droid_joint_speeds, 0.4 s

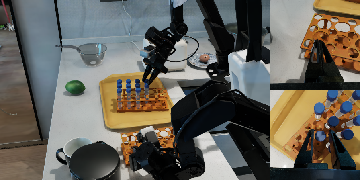R joints 12 105 -26 -45 15 -22, 348 -213 126, 52 40 -75, 61 -80 0, 25. L joints -9 140 -52 -69 -52 34, 429 119 67, 38 -88 -30, -92 -39 -4, 0. Camera 491 745 658, -8 -85 -51, -100 10 0

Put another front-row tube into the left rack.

[0.00, 0.12, 0.04, -0.17, 0.00, 0.00, 0.89, 0.00, 0.00, 0.00, 0.00, 0.00, 0.00, 1.00]
